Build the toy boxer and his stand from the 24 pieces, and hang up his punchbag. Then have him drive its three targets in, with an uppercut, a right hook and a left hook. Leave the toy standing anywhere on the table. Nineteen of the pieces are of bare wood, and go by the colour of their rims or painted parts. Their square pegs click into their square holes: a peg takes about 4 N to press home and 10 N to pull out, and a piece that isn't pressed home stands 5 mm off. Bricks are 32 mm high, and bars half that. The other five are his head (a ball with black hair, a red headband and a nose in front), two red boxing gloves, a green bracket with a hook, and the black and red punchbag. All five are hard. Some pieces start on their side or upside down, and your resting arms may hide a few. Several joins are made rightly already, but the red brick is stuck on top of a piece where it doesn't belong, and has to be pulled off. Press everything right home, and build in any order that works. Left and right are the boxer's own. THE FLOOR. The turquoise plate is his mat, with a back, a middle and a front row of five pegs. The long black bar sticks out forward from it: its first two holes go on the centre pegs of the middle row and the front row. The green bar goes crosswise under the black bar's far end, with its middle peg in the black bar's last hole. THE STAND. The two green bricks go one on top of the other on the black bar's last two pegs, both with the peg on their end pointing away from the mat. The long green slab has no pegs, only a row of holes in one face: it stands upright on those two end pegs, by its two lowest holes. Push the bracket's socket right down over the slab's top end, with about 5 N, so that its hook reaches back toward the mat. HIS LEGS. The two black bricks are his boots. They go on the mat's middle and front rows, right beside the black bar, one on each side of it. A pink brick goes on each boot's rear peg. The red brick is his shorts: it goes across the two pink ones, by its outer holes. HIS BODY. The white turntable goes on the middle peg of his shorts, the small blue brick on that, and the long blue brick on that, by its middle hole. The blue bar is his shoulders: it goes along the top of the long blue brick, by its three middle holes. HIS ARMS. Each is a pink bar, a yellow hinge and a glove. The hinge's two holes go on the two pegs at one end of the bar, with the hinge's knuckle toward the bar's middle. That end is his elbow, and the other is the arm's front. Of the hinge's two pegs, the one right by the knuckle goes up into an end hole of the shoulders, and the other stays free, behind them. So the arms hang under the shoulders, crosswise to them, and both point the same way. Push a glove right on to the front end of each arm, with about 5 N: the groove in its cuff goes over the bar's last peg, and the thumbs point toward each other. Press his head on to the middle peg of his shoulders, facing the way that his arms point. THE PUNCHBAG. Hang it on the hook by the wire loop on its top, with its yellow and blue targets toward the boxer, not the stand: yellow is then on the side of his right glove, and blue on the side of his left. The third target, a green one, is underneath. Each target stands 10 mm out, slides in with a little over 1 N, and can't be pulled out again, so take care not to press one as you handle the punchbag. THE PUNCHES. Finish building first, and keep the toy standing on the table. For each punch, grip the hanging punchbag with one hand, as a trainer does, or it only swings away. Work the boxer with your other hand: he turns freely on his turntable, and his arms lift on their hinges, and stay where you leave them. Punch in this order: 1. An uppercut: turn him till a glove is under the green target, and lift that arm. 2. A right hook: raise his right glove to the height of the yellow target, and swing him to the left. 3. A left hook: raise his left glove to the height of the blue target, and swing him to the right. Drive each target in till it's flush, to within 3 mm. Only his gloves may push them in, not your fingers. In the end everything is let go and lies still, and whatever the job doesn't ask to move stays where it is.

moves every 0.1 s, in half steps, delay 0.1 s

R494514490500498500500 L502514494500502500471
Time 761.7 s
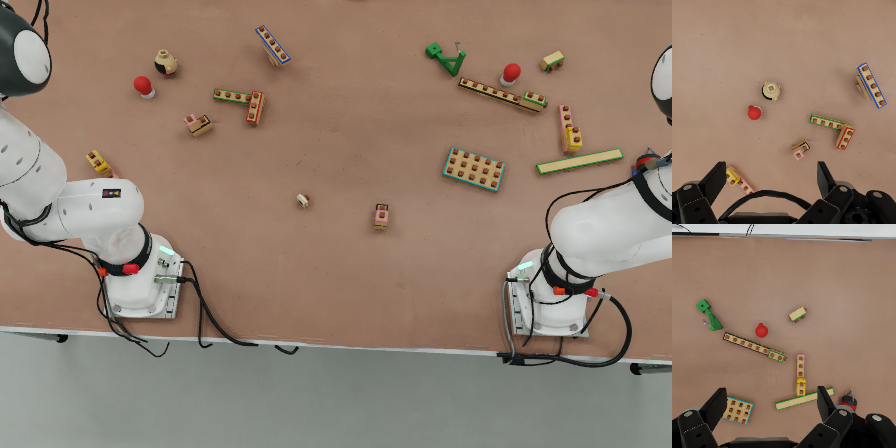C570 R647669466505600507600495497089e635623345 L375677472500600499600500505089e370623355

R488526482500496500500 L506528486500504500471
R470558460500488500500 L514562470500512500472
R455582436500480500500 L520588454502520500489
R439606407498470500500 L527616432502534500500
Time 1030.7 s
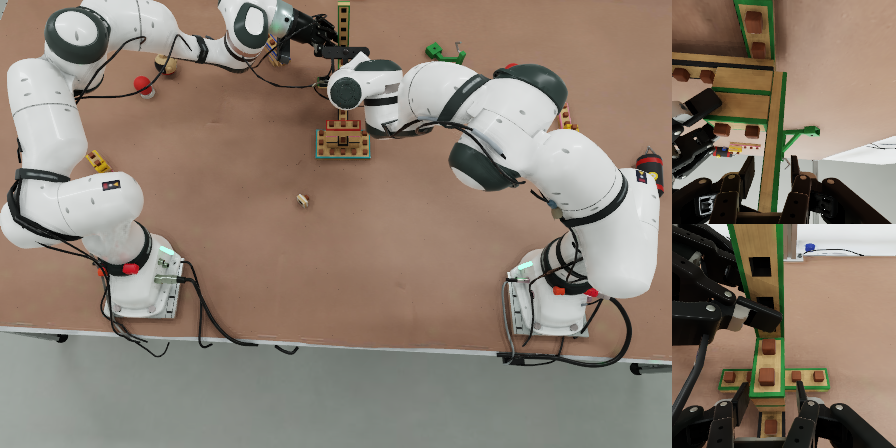C570 R505771466501571570600500500053e570661350 L505755481586551500496506600040e364684411

R492480510
R494480510
R494482508 L502504502
R496488504 L502504502
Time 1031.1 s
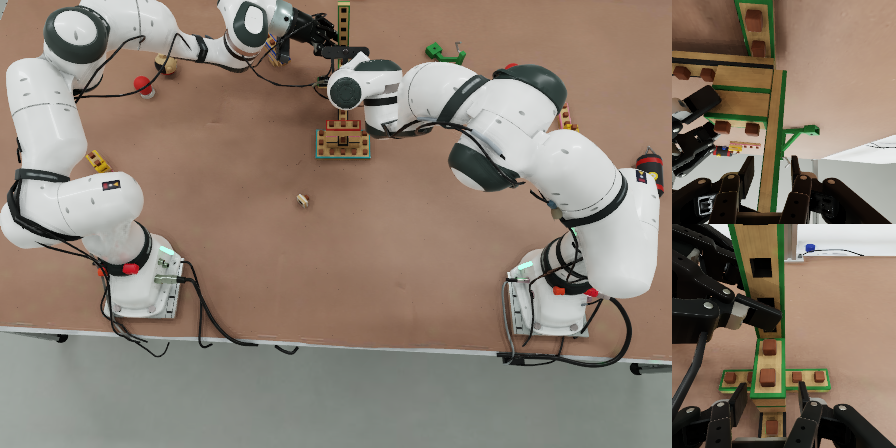C570 R504770467500571571600500499055e570661350 L505754481586551500497506600040e364683411

R498492502 L504504502
L504502502
L504500502
L504500504
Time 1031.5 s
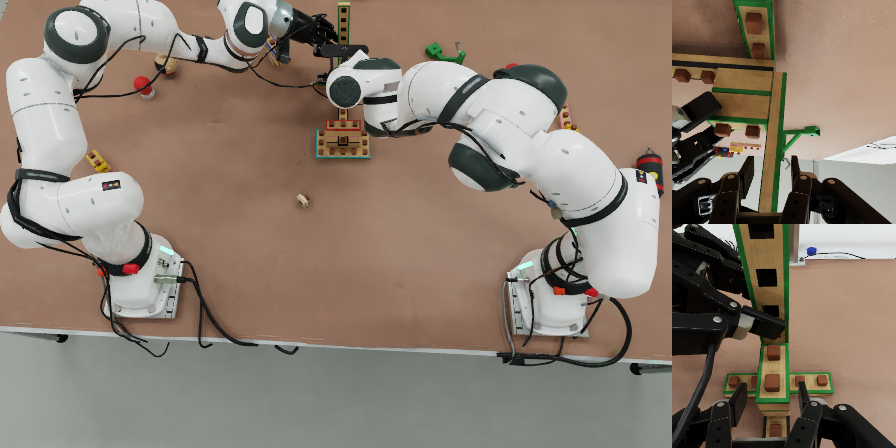C570 R503769467500570571600501500055e570661350 L505755481586551500497506600040e365683411

R504500498 L502500504
R504502498 L500500506
R504502498 L500500506
R504502498 L500498506
R502502498 L502498506
R502502496 L502498504
R502502496 L502500504
hold
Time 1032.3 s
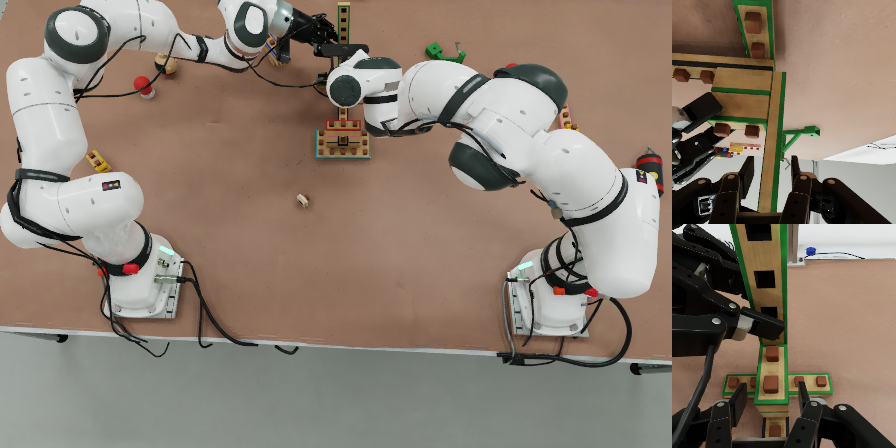C570 R504769467500570571600501499055e570660350 L505755481586551500497505600040e365683411

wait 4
R502496496 L496498500
R500492492 L490494500
R500476476 L472482500
R500460460 L452470498
R505428426498500504505 L414452475508506504519
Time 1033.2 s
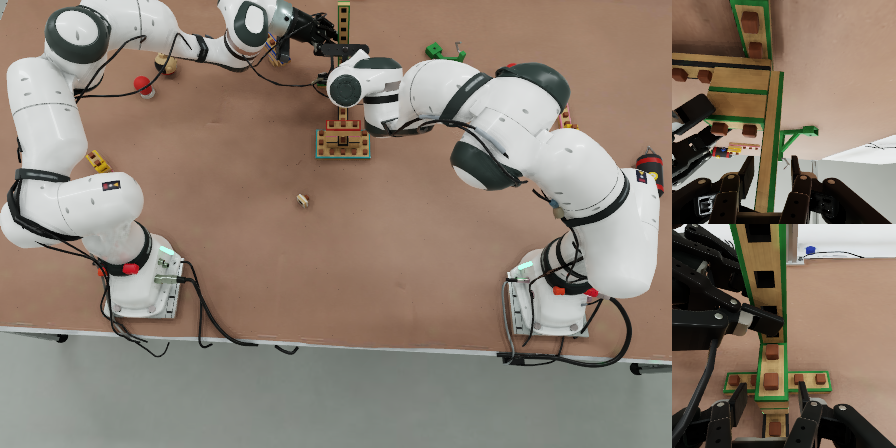C570 R504767466500571571600501499055e571658349 L505754482586552501496505600040e364682410

R511398398494500510505 L383438443516512508519
R525374376490502520500 L383450381536528520518
R541362364484502528500 L392472331552542531500
R553360359478504536500 L418500299566556543500
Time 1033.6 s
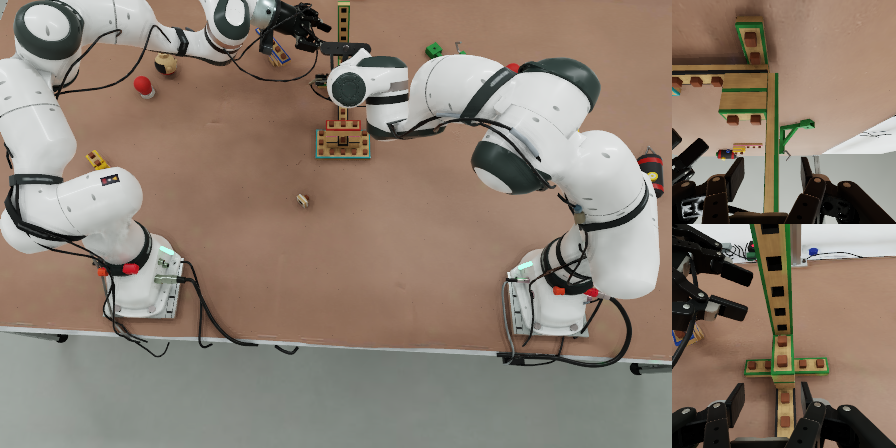C570 R502757456496572569600505500060e575649343 L495747482585552502499497600059e356677407

R559364355474506542500 L438518293575562549500
R559366357470506548500 L452526304577568551500
R557368357469506552500 L458526320579572551500
R555368357465506554500 L456524336575578549500
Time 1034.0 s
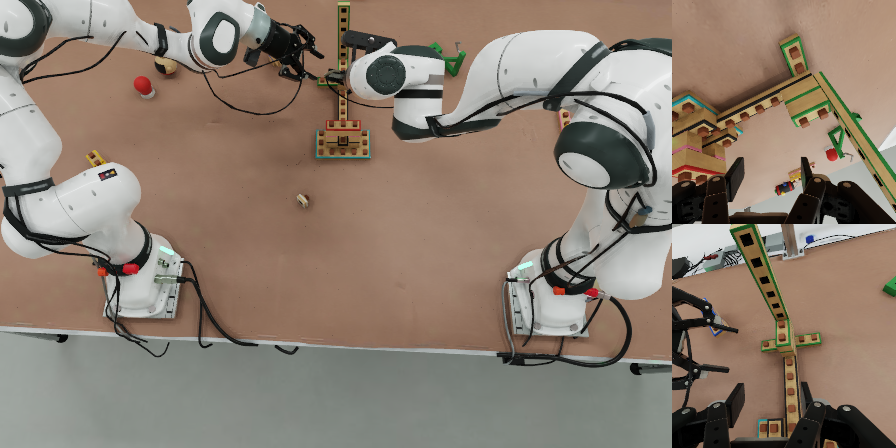C570 R508734434482578559597525496060e601628335 L487747452572569497536465586059e351656396

R553366359463506556500 L454524348573582549500
R549366357463506554500 L455524356567586549500e555392395
R545364358463506550500 L451528358563588551500
R545368362466504544500 L451528362559592551500
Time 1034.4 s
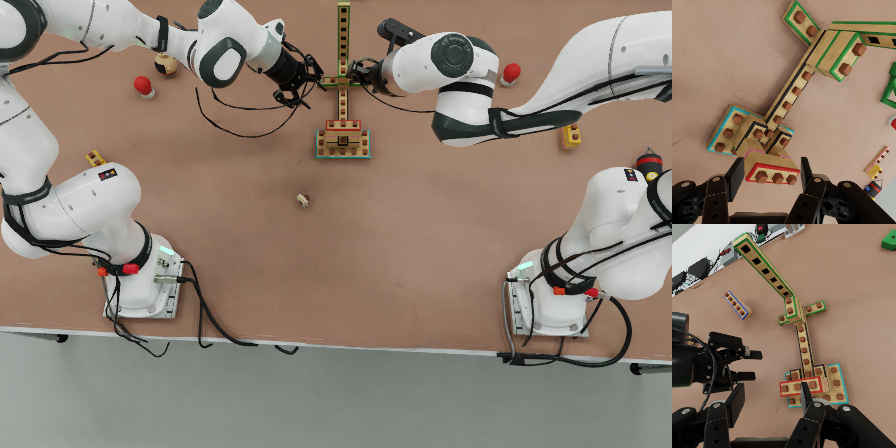C570 R515714415462580547587548488060e632620331 L486750430556583497574453549059e359641385

R545372368468504538500 L449530365555594551500
R537394394476504528500 L449530365549598550500
R531414418482504520500 L449532365542600548500
R521442448486506514500 L451536360536602546500
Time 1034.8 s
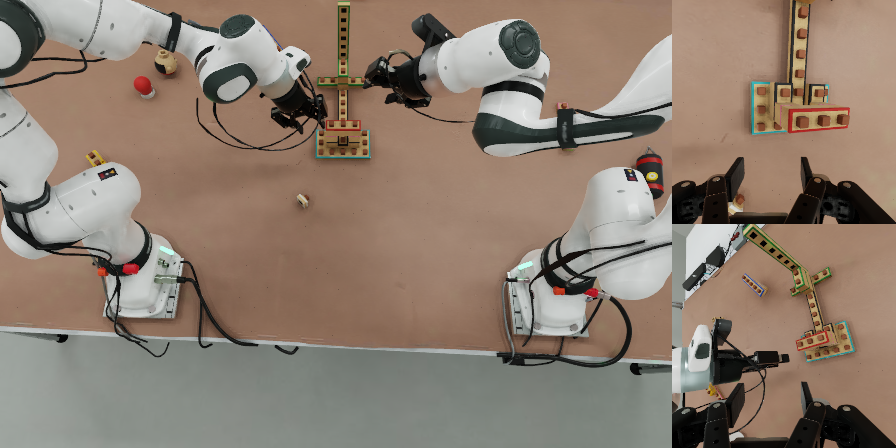C570 R521696396449578537578560481060e659623327 L483752407534594496594466496059e366632374

R512462470488506510500 L453540354532602546500
R504476488490508506500 L459552354524596540500
R500484498492508506500 L465562356520588536500
R496486502494508504500 L471568396516568528500e570492477
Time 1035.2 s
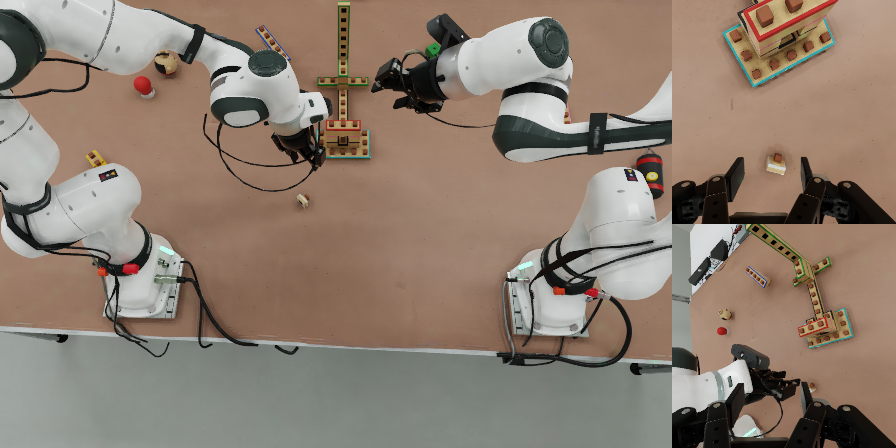C570 R523691389446577534576562480060e668626326 L478758383511599495584488448059e372629369

R496488506494508504500 L475570436514550520500e568498485
R496488506494508504500 L478560482514530512500
R496490508494508504500 L482548508512518506500
R496490510494508504500 L488532518510510502500
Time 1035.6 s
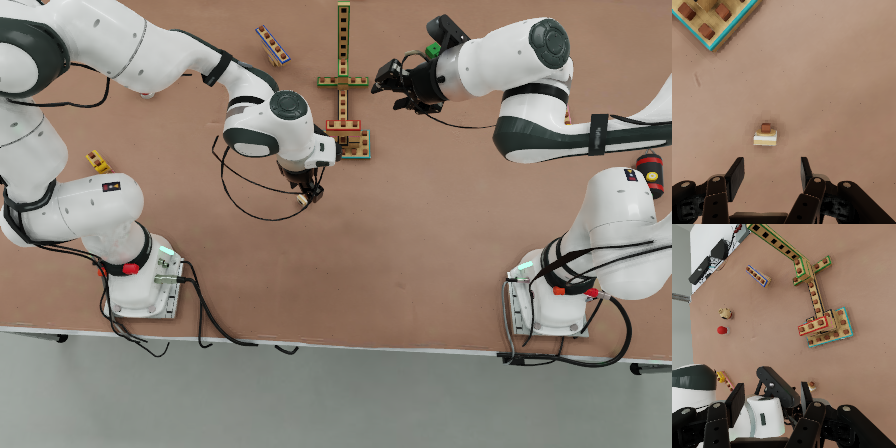C570 R523690388446577534576562480060e668626325 L476767370500600496571497429059e381629368

R496490510496508504500 L494522518508508500500
R498488510498506502500 L496514514508508498500
R496490508 L500508510508508498500
R496494506 L502504508506508498500
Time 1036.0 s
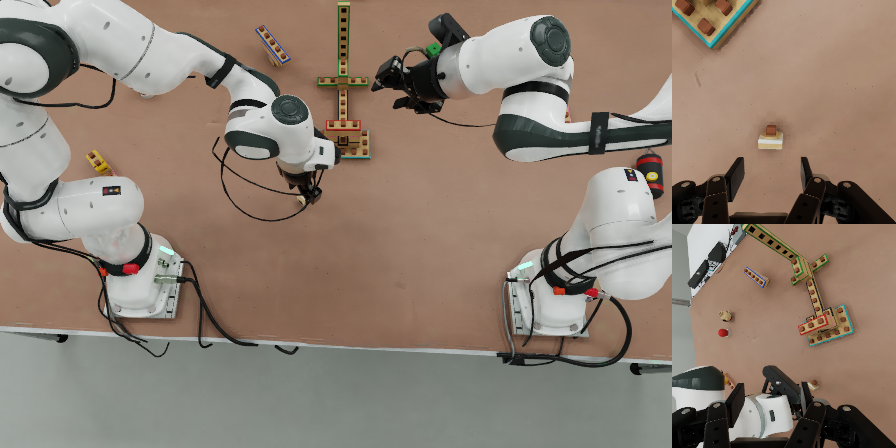C570 R523689389445577534574563476060e668626325 L475770371498600497570499429059e383630369

R498498504 L500504508506506498500
L500504508506506498500
R498504502 L500504508506506498500
R498504502 L500504506506506498500
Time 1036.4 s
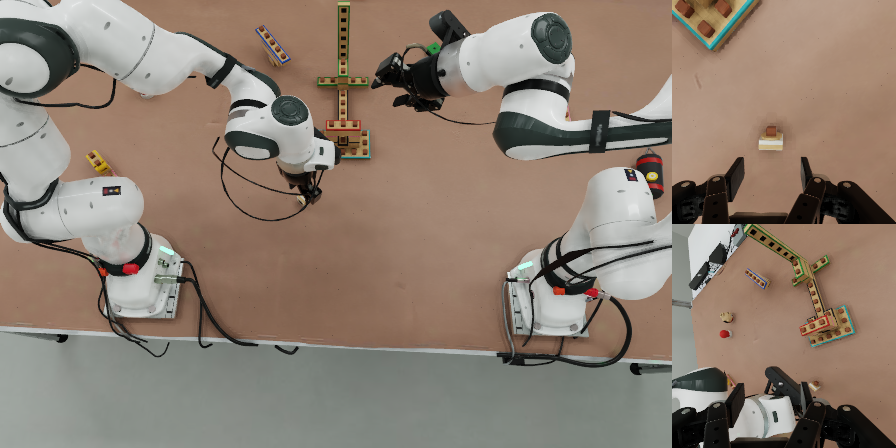C570 R523689389445576534574563476060e668626325 L475770371499600498570499428059e383630369

R498504502
R498504502
R498504502 L498504496
R498504502 L498504494
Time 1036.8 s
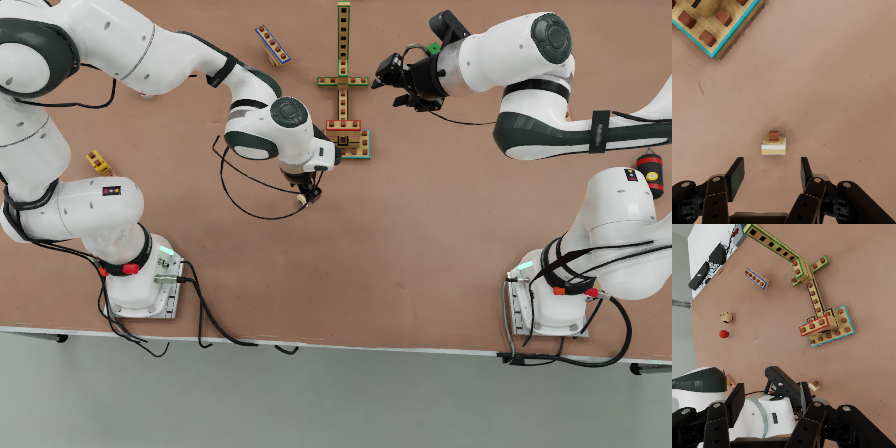C570 R523689389445577534574563476060e668626325 L475770373499600500567501426059e383630369

R498504502 L498504494
R498504502 L498502496
R496502502
R496502500
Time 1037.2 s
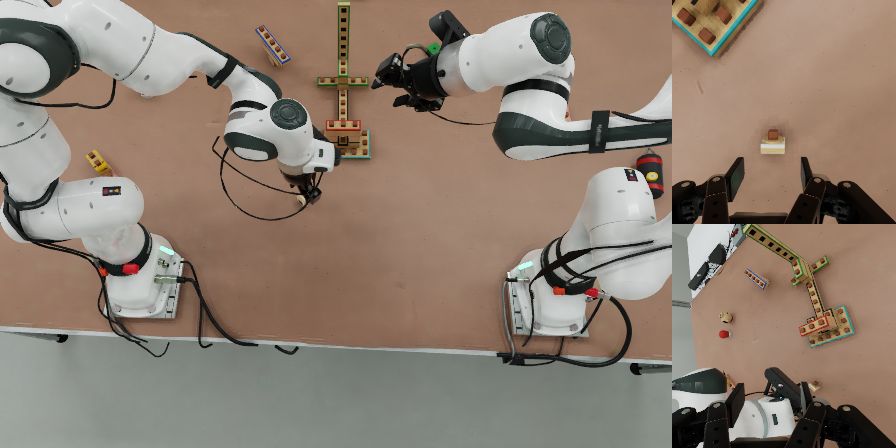C570 R523689389446577534574563476060e668626325 L475770372499600501568501426059e384630369

hold
hold
R498496502
R498496502
hold
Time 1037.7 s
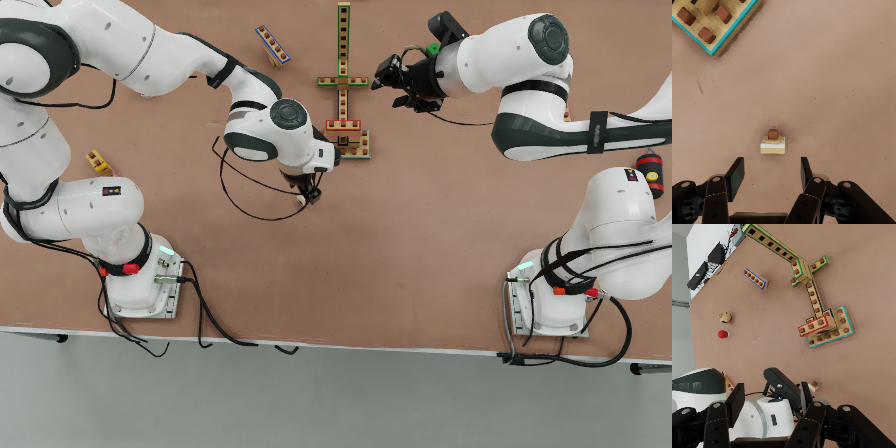C570 R523689389446577534574563476060e668626325 L475771372499600500568501426059e384630369

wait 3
L498510502
L496522504498498498500
L496530504
L498534498
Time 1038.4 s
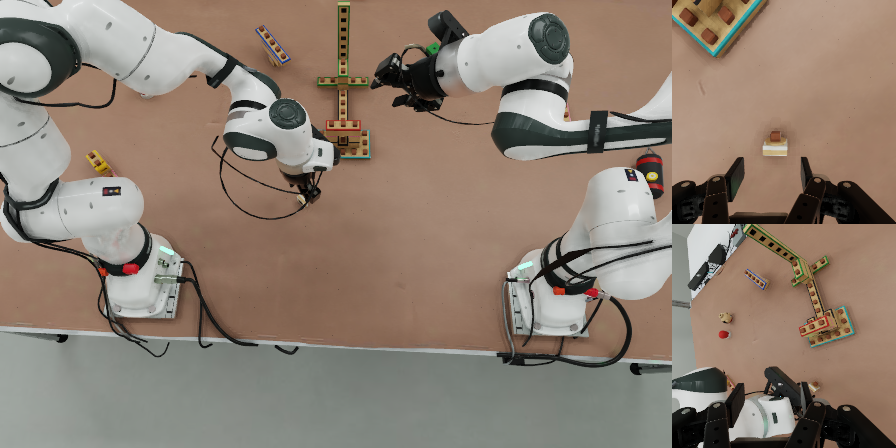C570 R523689390446577534574563476060e667626325 L475772373500600501568501427059e384630369

L500534494
L502534492
L504534492
L506532494
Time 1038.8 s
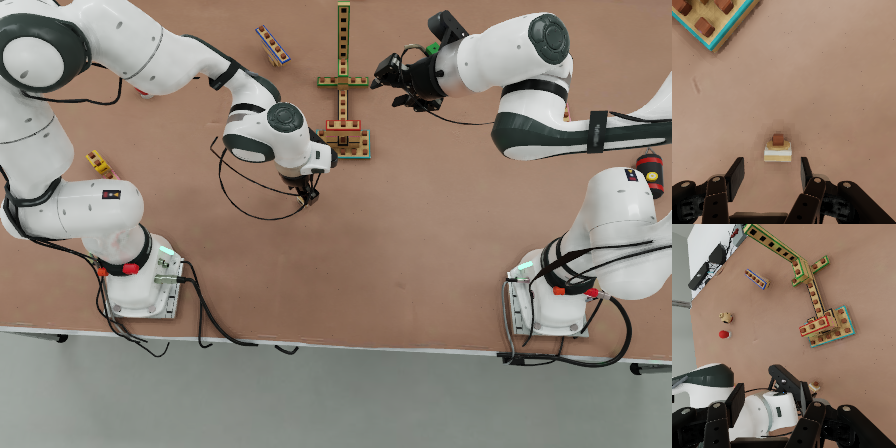C570 R523689390446577534574563476060e667626325 L473777373500600500568500427059e385632372

L508532496
L510532498
L512532500
L514532502
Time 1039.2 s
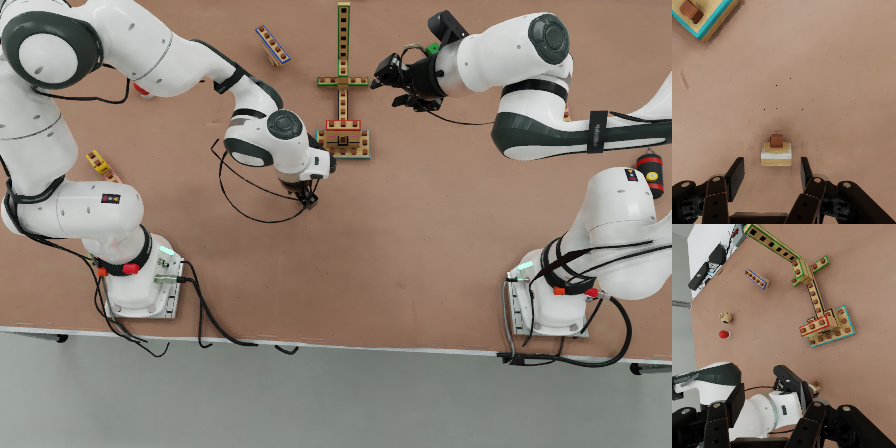C570 R523689390446577534574563476060e667626325 L473782372500600500568500427059e388634375

L516528504500500500492
L516522504500500500492
L516512504502500500493
L516506506
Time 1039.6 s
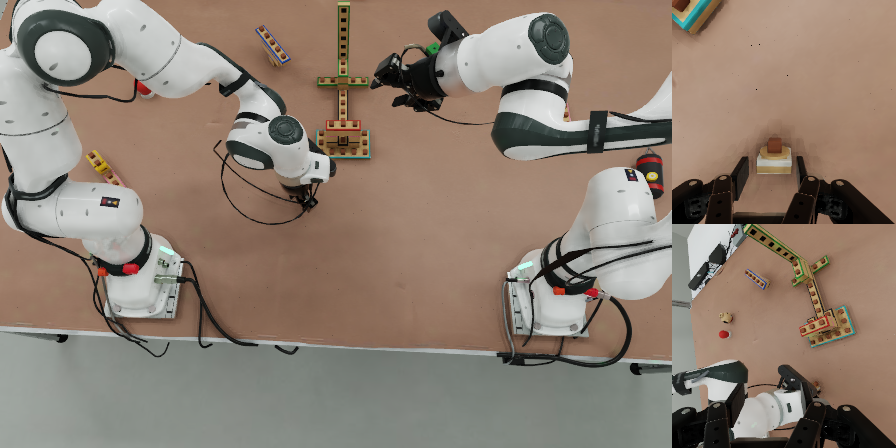C570 R523689390446577534574563476060e667626325 L473786372500600499568499427051e390637378

L514500508
L514498508
L514498508
L512498508
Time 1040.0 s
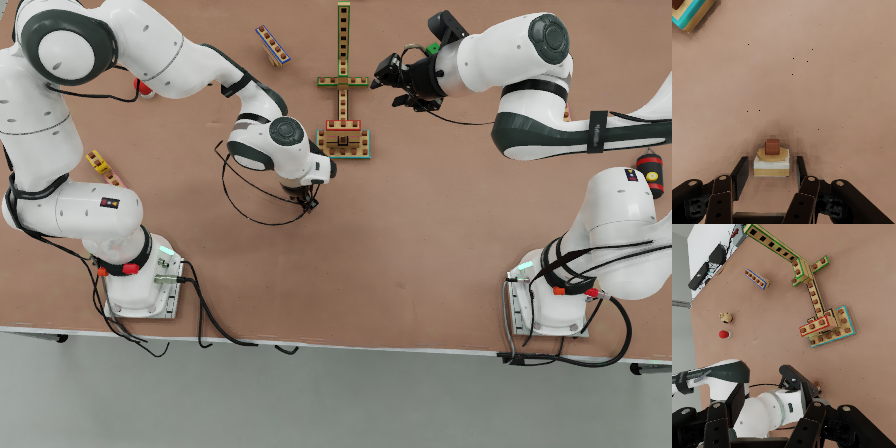C570 R523689390446577534574563476060e667626325 L473787372500600499568499427051e391637378

L510498506
L506500504
L502500502500500500460
L498500502500500502460
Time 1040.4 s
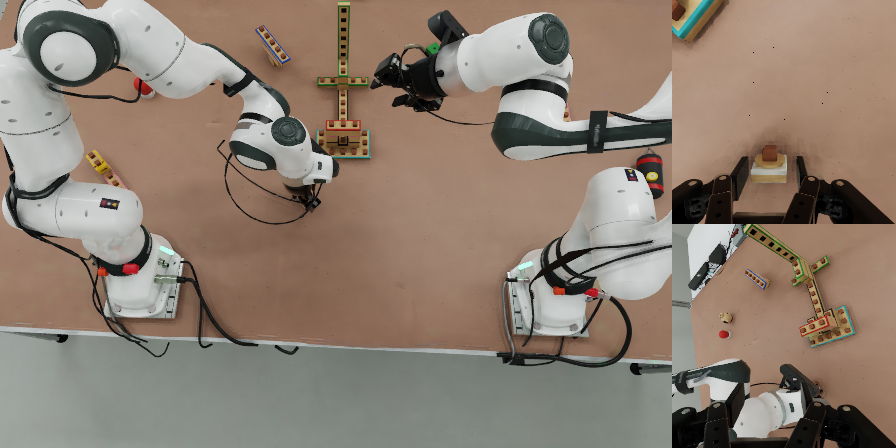C570 R523689390446577534574563476060e667626325 L475786372501600500568500427051e392638378

L498502502500500502460
L498502500500500502468
L498502500500500502469
L498502500500500502469
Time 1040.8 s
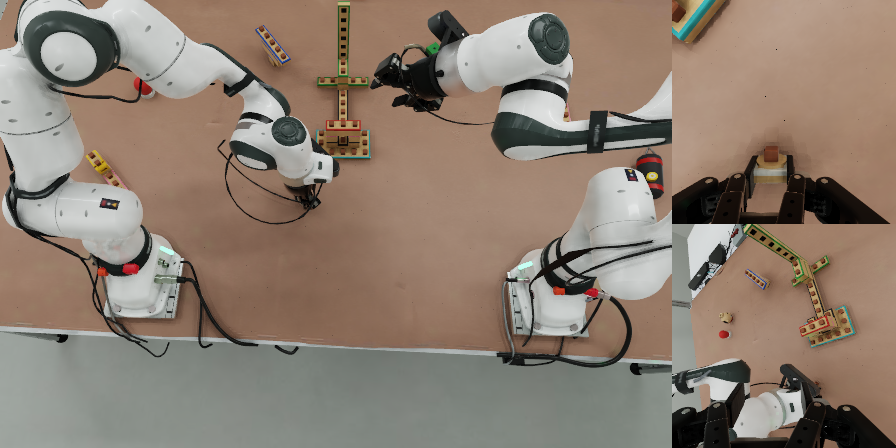C570 R523689390446577534574563476060e667626325 L475786372501600500568500427031e392638378

L496502500498500500469
L496502500
L496502500
L496502500
L496502500
L496502500
L496502500
L496502500
L496502500
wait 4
R494512506 L496496500
R486522514 L496490500
R472544524 L498470500
R460560532498498500500 L498450500
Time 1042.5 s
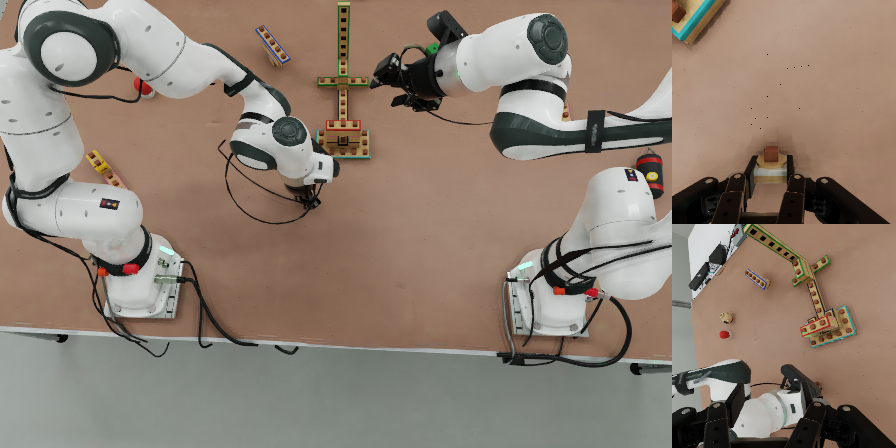C570 R522690391445576534573563476060e666625326 L475786373500600500568500427031e391637378

R458564530 L510406508496514490490
R458560526 L518372520494530482490
R462544518 L528350542498550466490
R468526512 L527348556502564456490e362474477
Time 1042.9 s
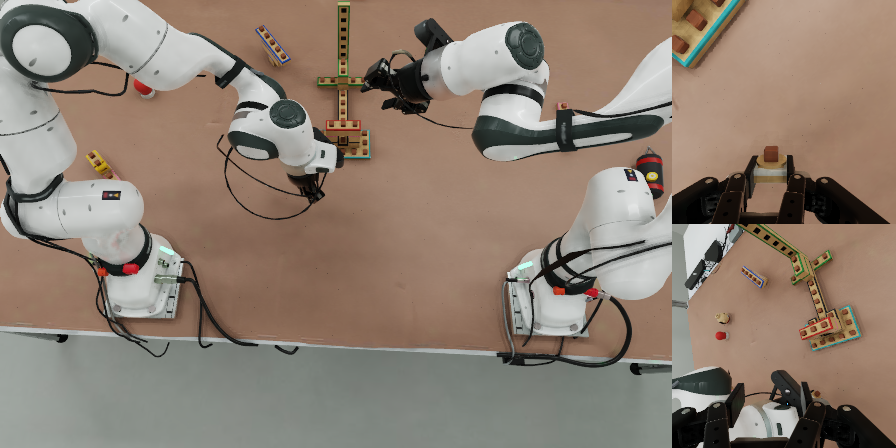C570 R518699395445577533573563475060e657622328 L481773374508600496562492422031e383635378

R474512508 L527366554503572450490
R480502504 L536380540501576444490
R486498502 L550388523499578438490
R490496500 L562388515501580432490
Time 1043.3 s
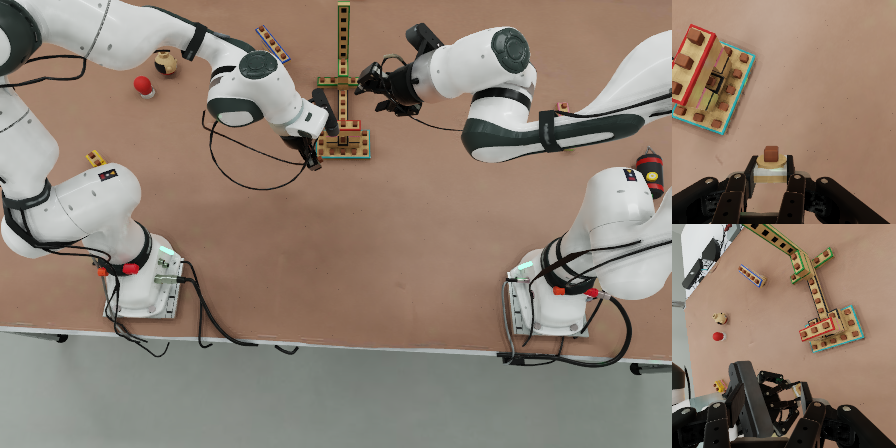C570 R515702396445577533574563475060e652621329 L486752387528596495529487405031e364635378

R490496498 L570380521509578426490
R490496498 L576370527515576424490
R490496498 L578362533519568426490
R492496498 L580358537523562428490
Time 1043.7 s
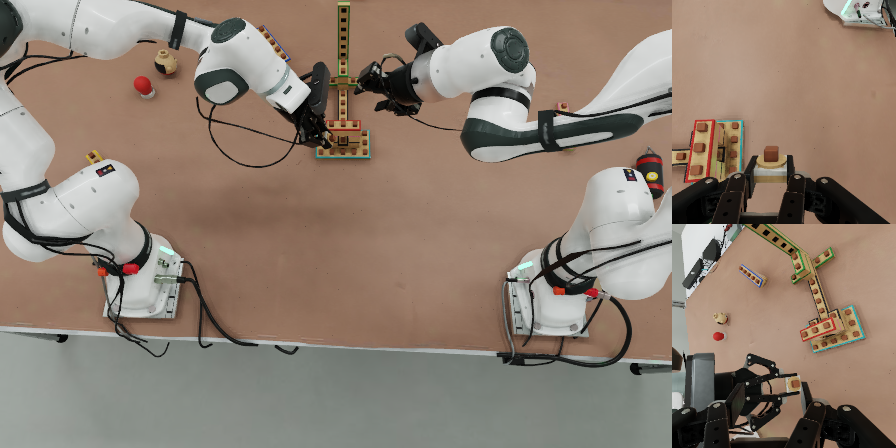C570 R515702396445577533574563476060e651621329 L495737394554583485487490401031e348650390

R494498500 L570376529519546442490
L560396519516534456490
L546424504512522472490
L536444494512516484490
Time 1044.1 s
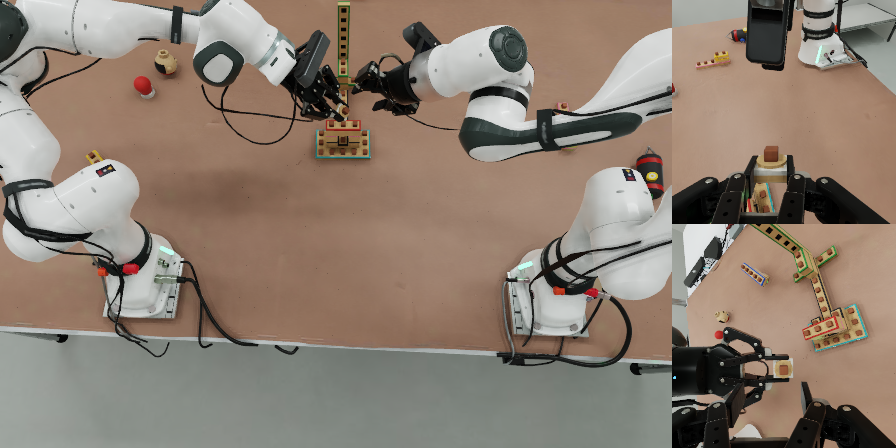C570 R514702396445576533573563476060e651621329 L503722401570568478467504406031e341667399

L526458488510512492490
L518468486510510496490
L512476486508508496490
L508480486508508496490
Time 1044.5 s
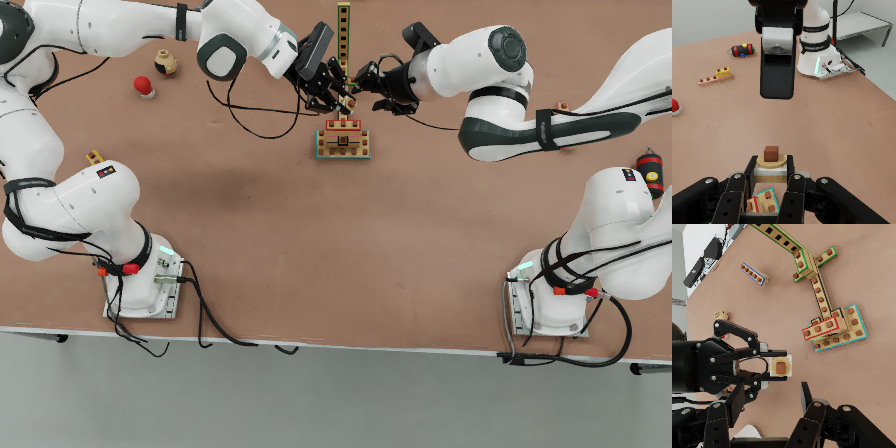C570 R514702396445577533574563476060e651621329 L507717402574564477464508407031e343671401

L506484484506508498490
L506484484506506498490
L506484484506506498490
L506486484504506498490
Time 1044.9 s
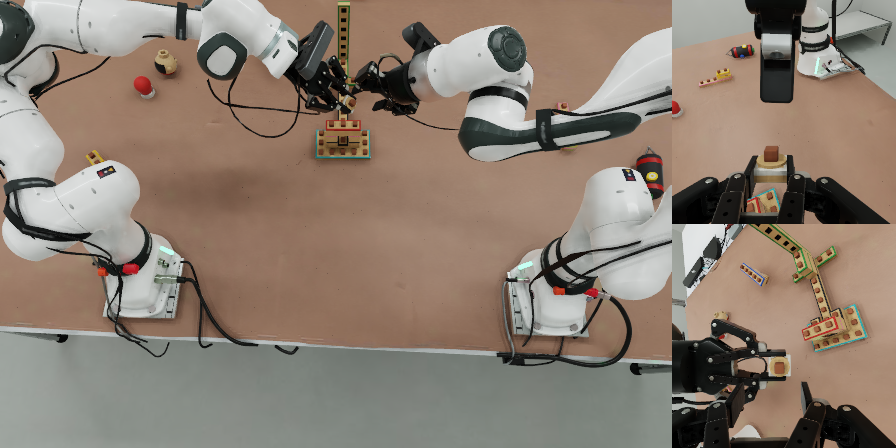C570 R514702396445577533574563476060e651621329 L507716402574563477463510408031e343671402

L504490488
L500496492
hold
hold
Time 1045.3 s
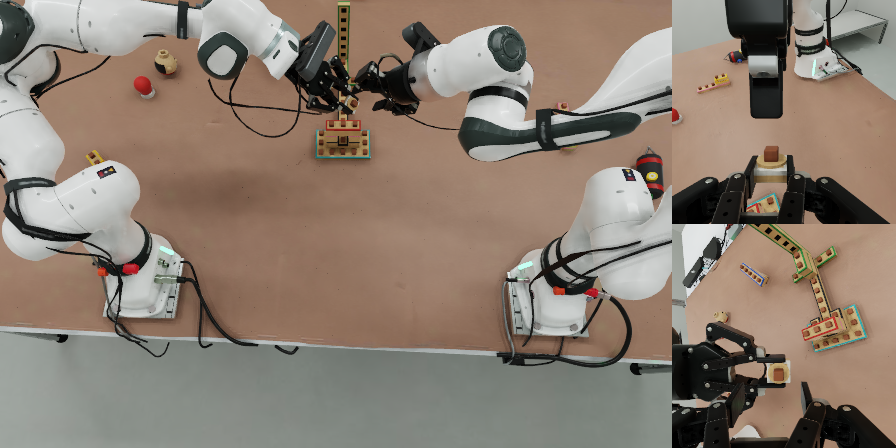C570 R514702396445577533574563476060e651621329 L508714401574563476461512409031e343670402

hold
R500506500500502504500
R500514502500502506500
R494526506500504506500
R488538510500504508500
R482546514500504506500
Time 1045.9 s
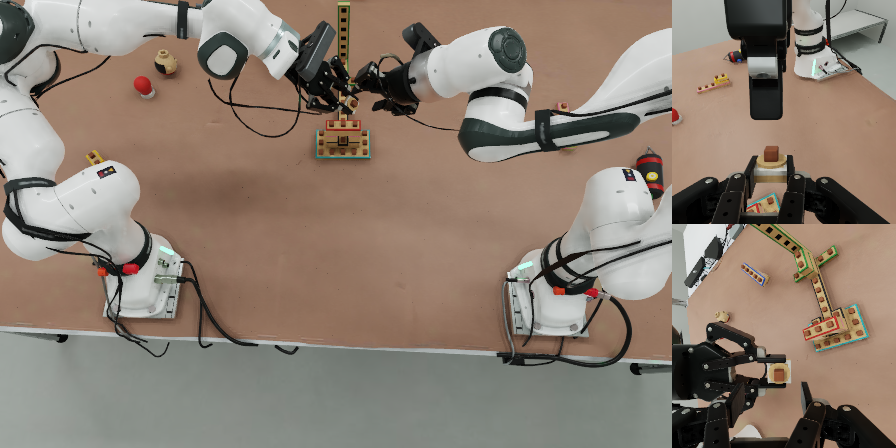C570 R513703397444576533573564476060e649620329 L508714400574563476460512409031e343670402

R478548516500504506500
R474544516
R474540516
R472534514
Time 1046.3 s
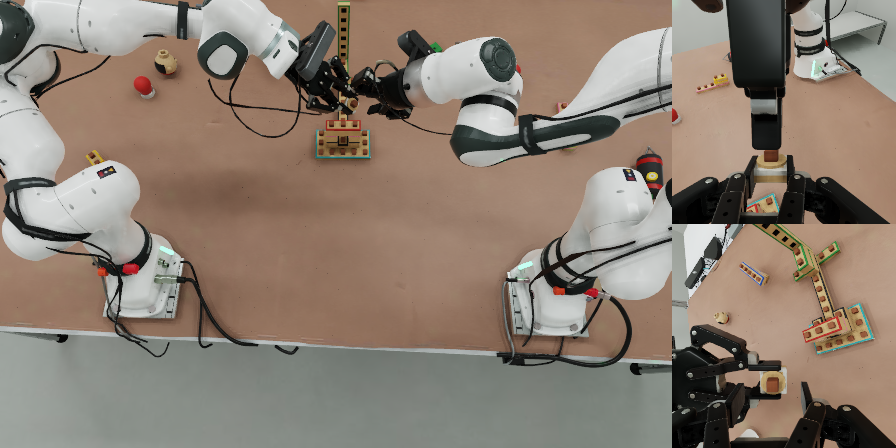C570 R511709399443575534572565476060e643620330 L508714400574563476460511409031e343670402

R470528514500500502500
R474522512500500500492
R478516512500500500492
R484508508502500502492
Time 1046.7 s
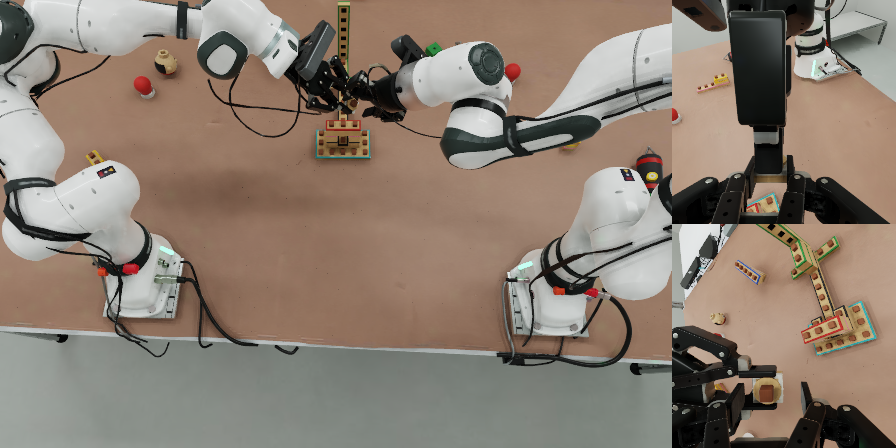C570 R509713400444576533572565474060e638619331 L508714401574563476461511409031e343670402

R488504506
R492502504
R492502504
R494502504
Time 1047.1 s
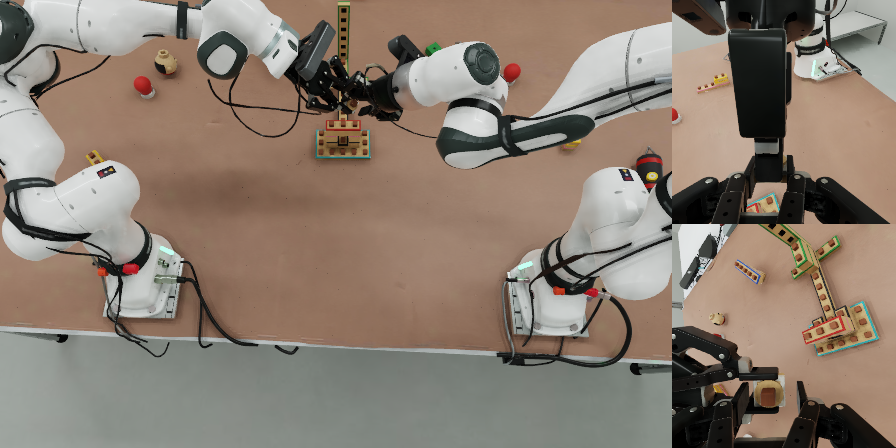C570 R508713401444576533572564474051e636619331 L508714401574563476461511409031e343670402

R494502504
R494504502
R496504502
R498504500500500500460
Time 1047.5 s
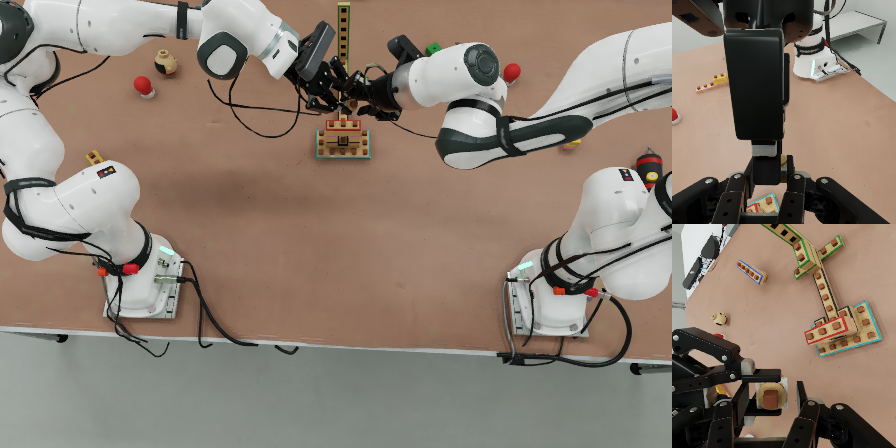C570 R507713401443575534572565475051e635619331 L508714400574563476460511409031e343670402

R500502500500500500460
R500498500500500500460
R500498500500500500465
R502500498498500500469
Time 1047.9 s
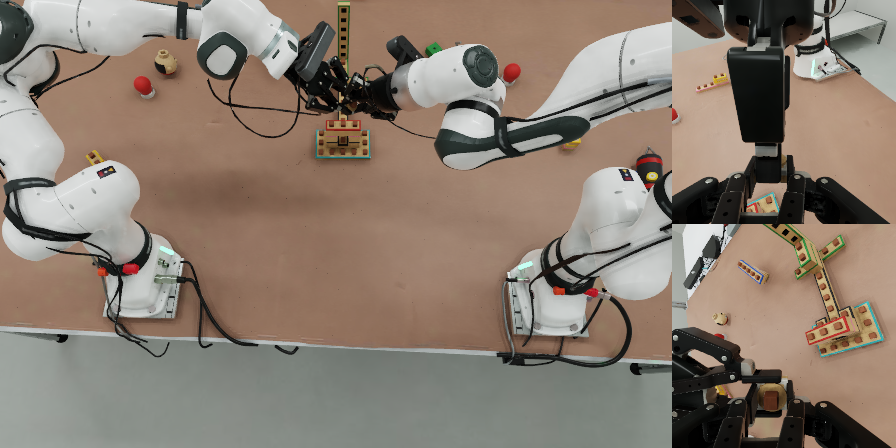C570 R506714401443575534571566475031e634619332 L508714400574563476460511409031e343670401

R502500498498500500469
R502500498498500500469
hold
hold
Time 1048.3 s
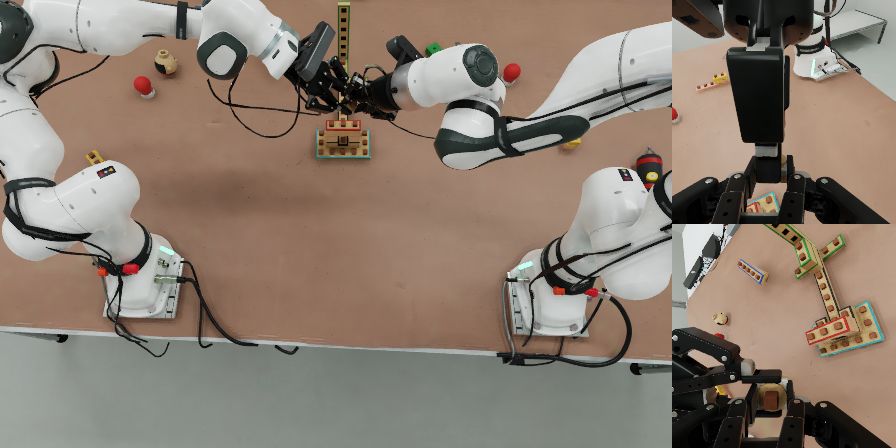C570 R506714401443575534571566475031e634619332 L507715400573563476460511409031e343670401

hold
hold
hold
hold
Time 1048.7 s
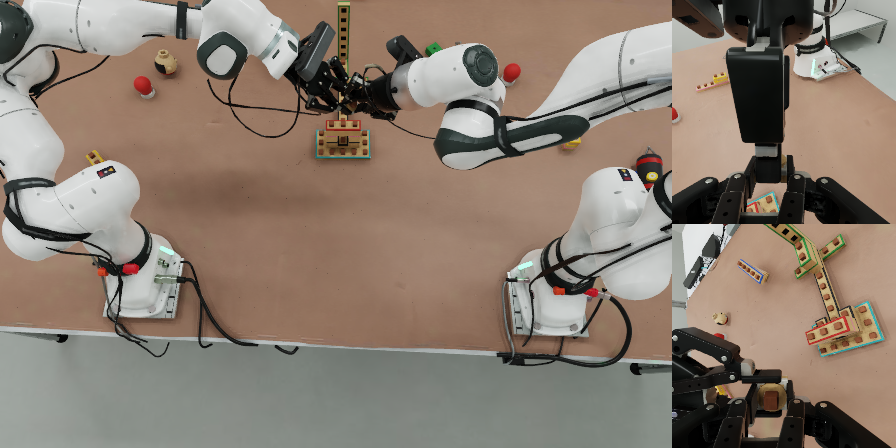C570 R506714401443575534571566475031e634619332 L507715400573564476460511409031e343670401

hold
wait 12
L500502502500500500524
L500502502500500500524
L500502502500500500524
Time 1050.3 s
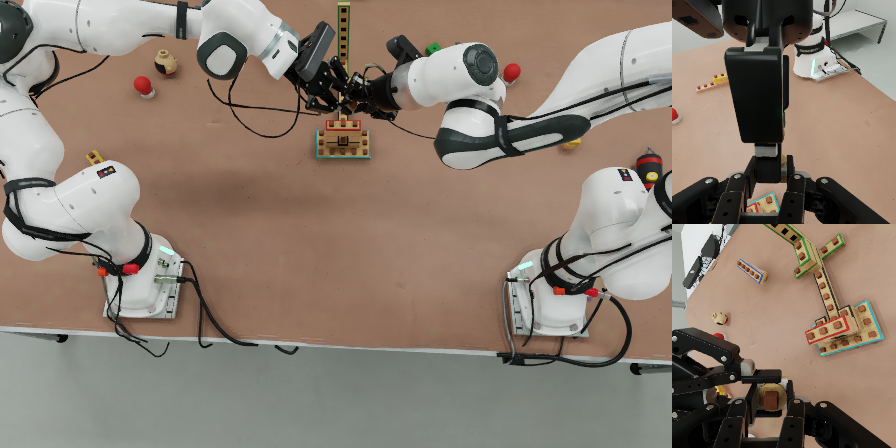C570 R506713401443575534571565475031e634619332 L508714400573563476460511409031e343670401

L500502502500500500515
R498496498
R496496498
R496496498
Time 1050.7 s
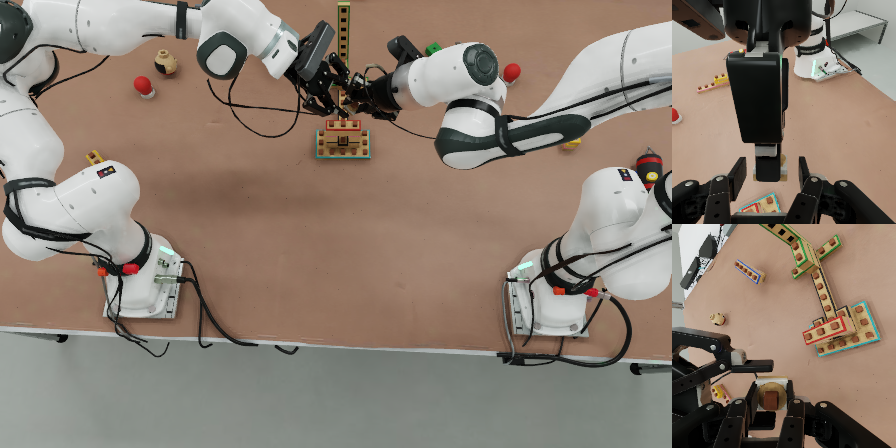C570 R507714401444576533572565474031e635619332 L508714400574563476461511409055e343670401

R496496498
hold
hold
hold
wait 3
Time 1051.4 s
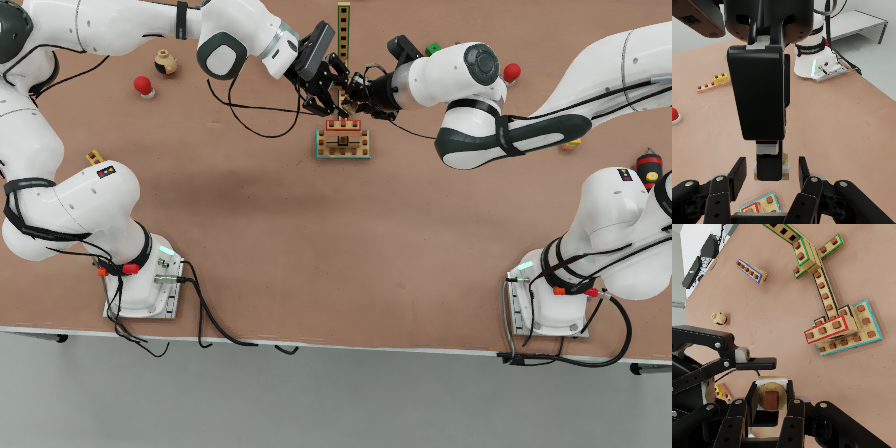C570 R507713401443575533571565475031e635619332 L508714400574563476461511409055e343670401

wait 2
L496496500
L492494502
R498514510496506498490 L476480506
R496526518490510496490 L462466512
R492546530476524492490 L426448533502502502500
R488564542464534486490 L396436547502504504500
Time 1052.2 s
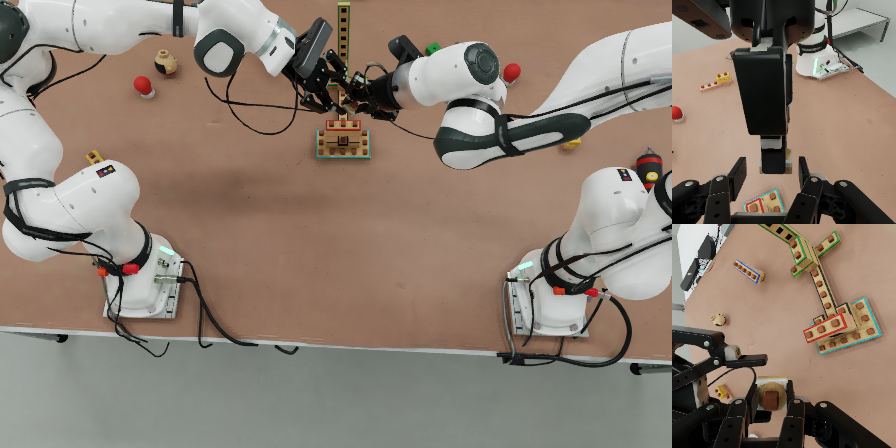C570 R507715401444576532570565469031e634619332 L505713403573564477461512409055e341670400

R483572554456548480490 L383458581506508510500
R473572564452556476490 L381484607510510514500
R469568568454566472490 L397518627512514520500
R467568570456570468490 L415538633514518522500
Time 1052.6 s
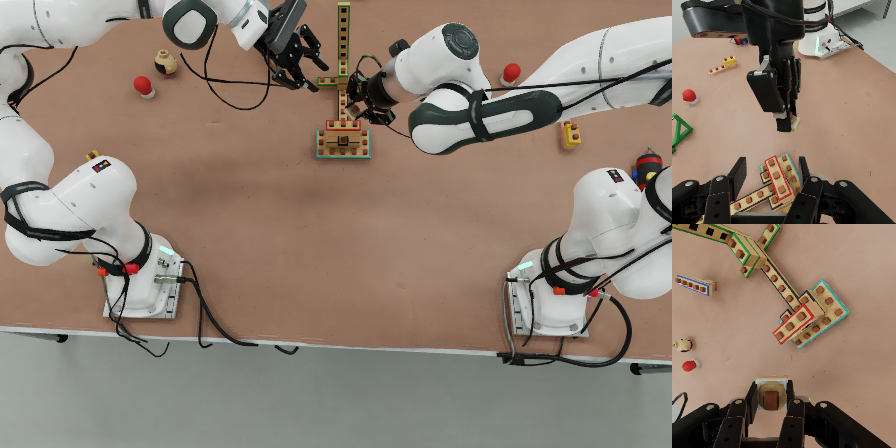C570 R508725404455587520562547437031e625620333 L488709417567572482458516411055e331669395

R469572572460576462490 L433550633516522528500
R471576572462580460490 L443560637518524532500
R475578572468574460490 L447566643522524538500
R477580568474568462490 L450572651526524542500
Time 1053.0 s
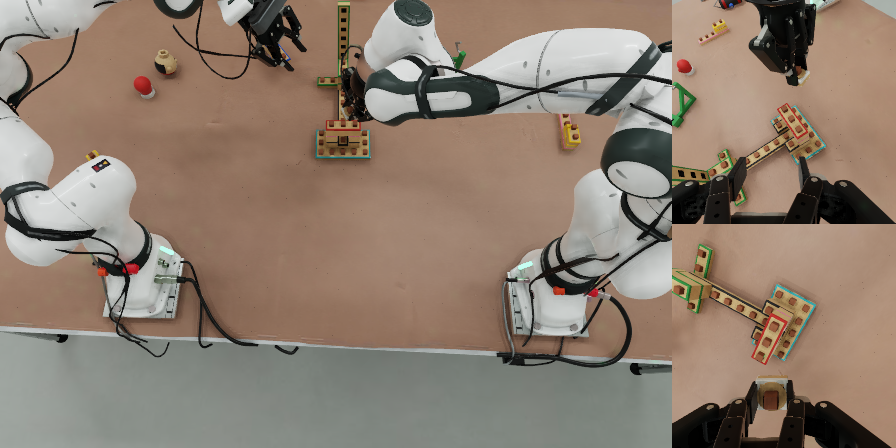C570 R506733409475596508539518410031e605625330 L475718437555582482447518417055e331670395

R477580562480560464490 L446574661530524546500
R479578554484556466490 L440572665531526550500
R480574544488544472490 L436572667529526550500
R482572538492536476490 L432572667527526550500
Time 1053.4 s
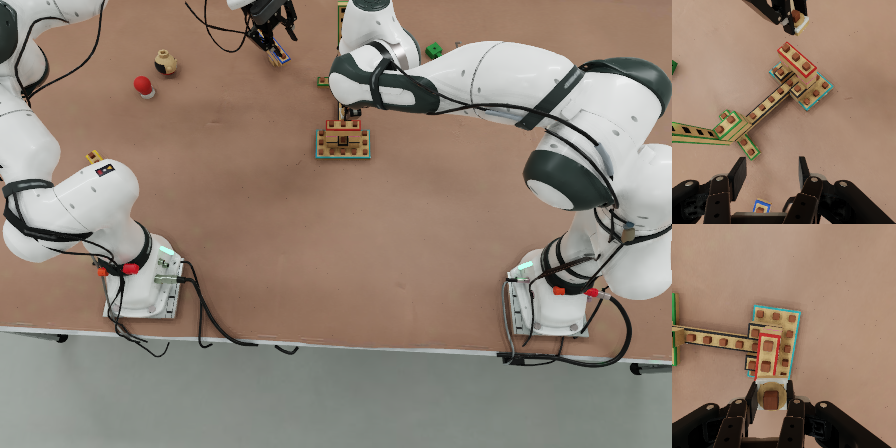C570 R505743415492600500512501401031e587635330 L466730458536592487433516428055e342669400

R486560530496522484490 L434576665522524548500e620498533
R488548524498514490490 L434582661520522544500e620514533
R490532518500508494490 L438592649516518538500
R494522514500506494490 L441600635512516534500
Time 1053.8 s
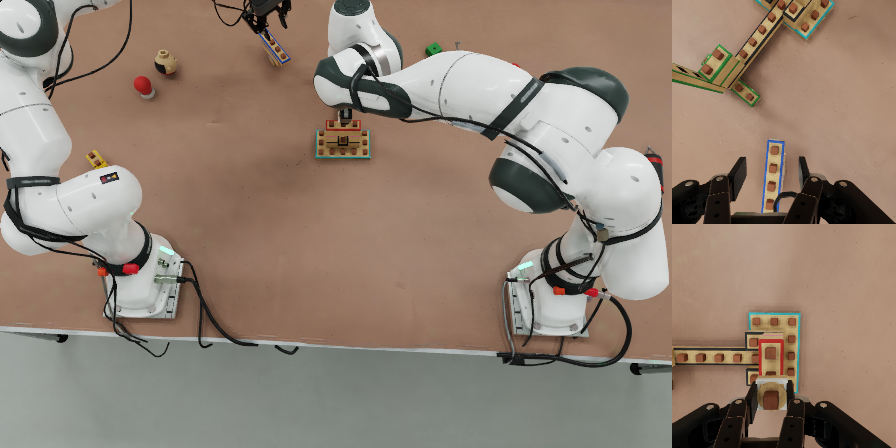C570 R504751418498600497502497400031e579642333 L456741482515599496422509438055e357668404

R494514512500504496490 L455596596506512526500
R494512512500504496490 L473594564502508520500
R494512512500504496490 L490582532498506512500
R496512512500504496490 L498570516498504506500
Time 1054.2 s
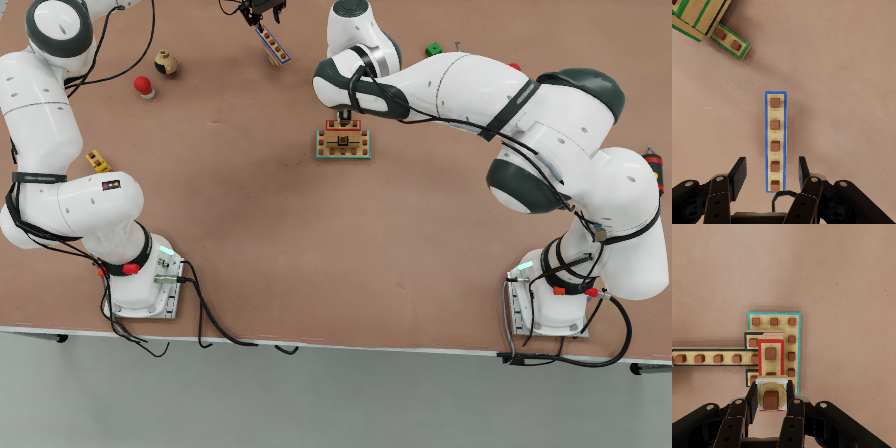C570 R504752418498600497502497400031e578643333 L449751496502600501418503443055e366672407

R496512512500504496490 L500556506
R496512512 L498544506
R496512510 L498534506
R496508508 L500530508
